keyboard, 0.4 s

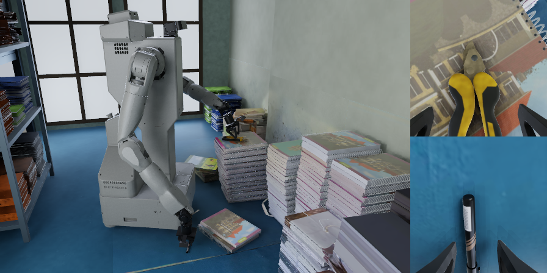R -97 1135 1393, 1 99 13, -99 0 13, 41. L 211 697 1942, 44 88 -16, -32 -1 -95, 84. Camera 1159, 0 34 94, 100 0 0

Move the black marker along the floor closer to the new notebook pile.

R> d1 f8 s1 x3 L> a16 r38 w62 i6 q1 j1 x31
